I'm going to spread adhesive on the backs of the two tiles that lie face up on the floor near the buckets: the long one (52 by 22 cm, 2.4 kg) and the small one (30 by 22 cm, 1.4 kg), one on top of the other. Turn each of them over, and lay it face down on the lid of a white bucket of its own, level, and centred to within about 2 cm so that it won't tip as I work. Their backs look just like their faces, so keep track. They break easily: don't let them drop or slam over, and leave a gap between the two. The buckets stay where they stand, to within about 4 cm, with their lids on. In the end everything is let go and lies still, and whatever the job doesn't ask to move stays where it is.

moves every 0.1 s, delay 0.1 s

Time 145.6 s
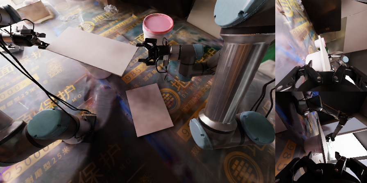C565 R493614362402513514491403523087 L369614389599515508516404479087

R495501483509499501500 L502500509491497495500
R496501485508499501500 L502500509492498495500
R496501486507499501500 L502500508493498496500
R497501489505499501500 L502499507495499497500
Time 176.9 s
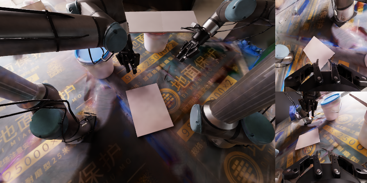C565 R558630363442573464488536592041 L490619332519588457422541547040

R489503492506492496500 L504509478503499504500
R489503492506492496500 L504509477503499503500
R489503492507492496500 L504509477503500503500
R490503492507491496500 L504508477504500503500
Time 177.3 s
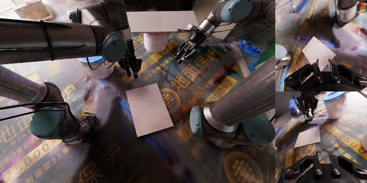C565 R555631361447577464483532593041 L491621326517590459420537548040

R490503492507491496500 L504508477504500503500
R490503492507491496500 L503508477504500504500
R490503492507492496500 L503509477504499504500
R490503492507492496500 L503509477504499503500
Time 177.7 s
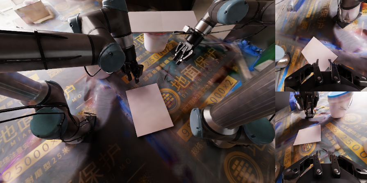C565 R553632359452580464477528593041 L492622321515591462420533549040

R490503492506492496500 L503509477504499503500
R490503492506492496500 L503509477504499503500
R490503493506492496500 L503509477504500503500
R490503493507492496500 L503509477504500503500
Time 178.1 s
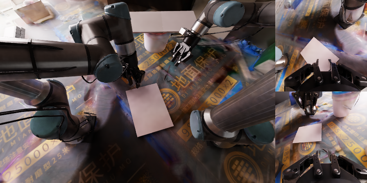C565 R550632358457583466472524593041 L493624315513593466418530550040

R490503493507491496500 L503509478504500503500
R490503492507491496500 L503509478504499503500
R490503492507491496500 L502509478503499503500
R491503492507492496500 L502509477503499503500
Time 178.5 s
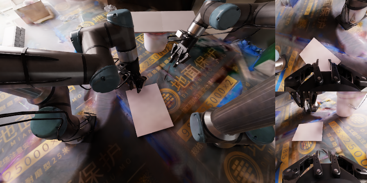C565 R548633356462587467466520592041 L494626310511594469418526551040

R491503492507492496500 L502509477503499503500
R491504492507492496500 L502510477504500503500
R491504493507492496500 L502510478504500502500
R491505493507491496500 L503510478504500502500
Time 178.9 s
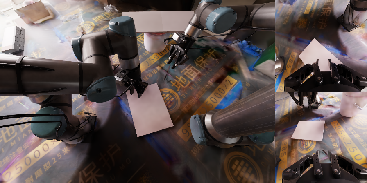C565 R545634354467589470461516591041 L495628304509595472417523551040

R491505493507491496500 L503510478504499502500
R491505493507491496500 L503511478504499502500
R491505492507492496500 L502511478504499503500
R491505492506492497500 L502511478503499503500
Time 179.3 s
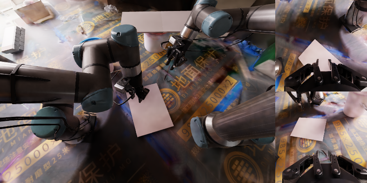C565 R543635352473592473454512588041 L496631298508597475416520551040

R491506492506492497500 L502511478503499503500
R491506493506491497500 L502511478503499502500
R491507493506491497500 L502512478504499502500
R491507493507491496500 L501512478504499502500
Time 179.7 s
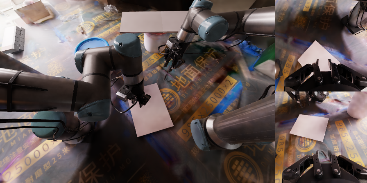C565 R541636351476594475449510586041 L496633293506597478416517551040

R491507493507491496500 L501512479504500502500
R491507493507491496500 L501512479504500502500
R491508493506491497500 L501512479504500502500
R491509492506491497500 L501512479504499503500
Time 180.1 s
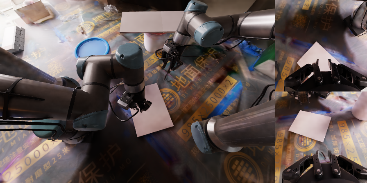C565 R538638349481596479443506582041 L497636287505598481415514552040

R491509492506491497500 L501513479504499503500
R491509492506491497500 L501513479503499503500
R491509492506491497500 L501513479503499502500
R491510493506491497500 L500513480504499502500
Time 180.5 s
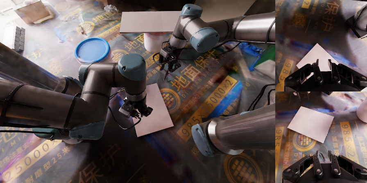C565 R536640348484597482438504578041 L498638283503599484415511551040

R492511492506490497500 L500514480504499502500
R492511492505490497500 L500514480504499502500
R492512492505490497500 L500514480504499502500
R492511492505490497500 L500514480504499502500
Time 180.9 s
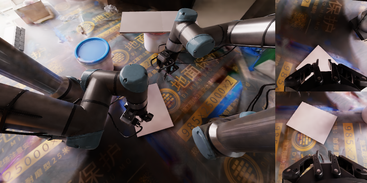C565 R534643346488598486431502572041 L498641277502599487414508551040

R492511492505491497500 L499514480504499502500
R492512492505491497500 L499514480504499502500
R492512492505491497500 L498514480504499502500
R492512492505491497500 L498514480504499501500
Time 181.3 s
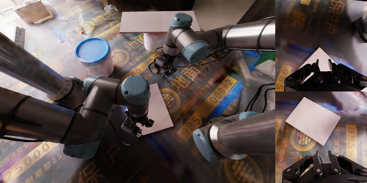C565 R532645344491599489426501568041 L498644273501599490414506551040

R492512492505491497500 L498514481504499501500
R493511493505491497500 L498513483504500501500
R494511493505492497500 L498513484503500501500
R495510494504493497500 L498512486503500501500
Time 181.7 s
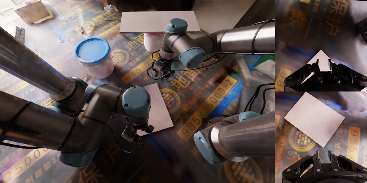C565 R530648342494600492422501562041 L498647268501600493414504550040

R496508495503494498500 L498510489
R496508495503495498500 L498509491
R497507495502495499500 L498509492502499501500
R497507496502496499500 L498509493
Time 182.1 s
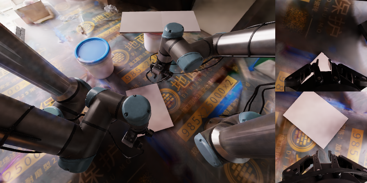C565 R529650341497600495419500558041 L498649265500600495414503550040

R497507496502496499500 L498509493502499501500
R498507496502496499500 L498508494
R498507497502497499500 L498508495502500501500
R498506497502497499500 L498507495
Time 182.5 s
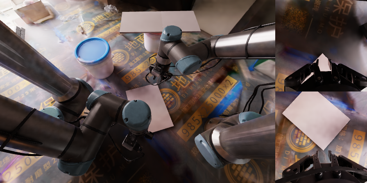C565 R528651340497600496417500555041 L498651263500600496413502550040

R498506497502497499500 L498507496
R499505497502497499500 L498506496502500500500
R499505498 L498506497
R499504498 L498505497
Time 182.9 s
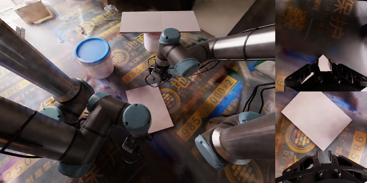C565 R527652340498600497415500553041 L497652261500600497413501550040

R499504498 L498505498
R499503498501498499500 L498504498
R499503498 L498504498
R499503498 L498504498
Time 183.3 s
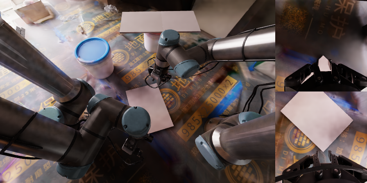C565 R527653339499600498415500552041 L497653260500600498413501550040

R500503498 L498504498501499501500
R500503498501498499500 L498505498
R500503499 L498505499
R499503499 L498505499
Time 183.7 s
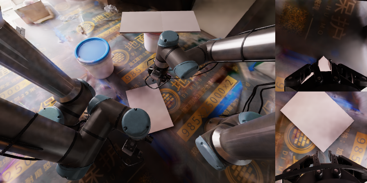C565 R527654339499600499414500551041 L497653259500600498413501550040

R499504499 L498504499501500500500
R499503498501498499500 L498504499
R500503499 L498503499
R500502499 L498503500
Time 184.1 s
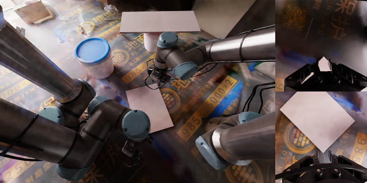C565 R526655338500600499414500550041 L497654259500600499413501550040

L498502500
L499502501
L499502501
L499502501
hold
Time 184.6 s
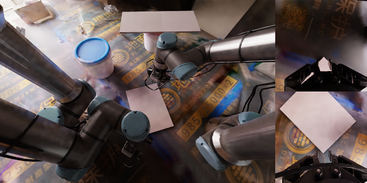C565 R526655338500600500413500549041 L497654259500600499413501550040

hold
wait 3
R500503501 L500502499
R500506501 L499505499
R501508502 L499508499
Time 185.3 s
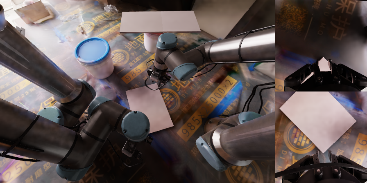C565 R526655338500600500413500549041 L497655259500600499413500550040

R501510502 L499509498
R501510502 L499510498
R501509502 L499509498
R501509502 L499509498
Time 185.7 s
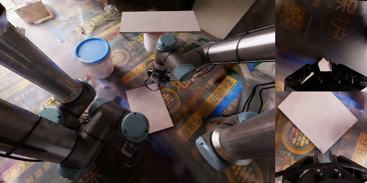C565 R527657339500600500413500549041 L496657259500600499413500550040

R501508502 L499508498
R501507502 L499507498
R501506502 L499506498
R500506502 L499505499
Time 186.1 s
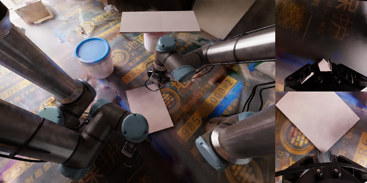C565 R527659339500600500413500549041 L496659258500600499413500550040

R500505502 L499505499
R500505502 L499505499
R500504501 L500504499
R501504501 L500504499
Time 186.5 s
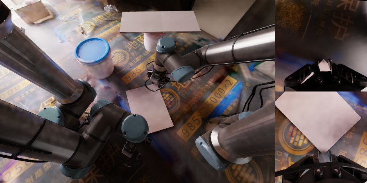C565 R527661339500600500413500549041 L496660258500600499413500549040

R501503501 L500504499
R501504501 L500504499
R500504500 L500504500
R500504500 L500504500
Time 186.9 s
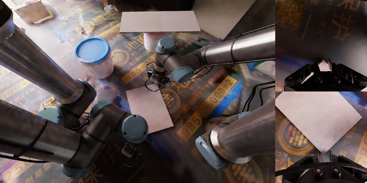C565 R527662340500600500413500549041 L496661258500600499413500549040

R500504500 L500504500
R500504500 L500504500
R500504500 L500504500
R500503500 L500503500
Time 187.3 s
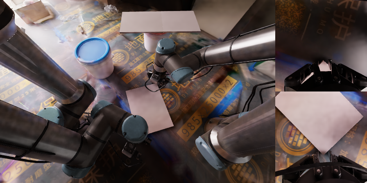C565 R527662340500600500413500549041 L496662258500600499413500550040

R500502500
hold
hold
hold
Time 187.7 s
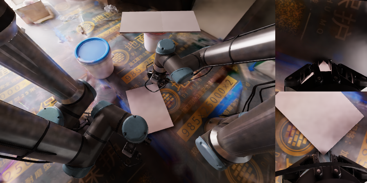C565 R527663340500600500413500549041 L496663258500600499413500550040

hold
R499500500 L500500501
R499500499 L501500501
R498500498 L501500502
R499500498 L501499502
R498500497 L502499502
R499500497 L502499502
R499501496 L502499502
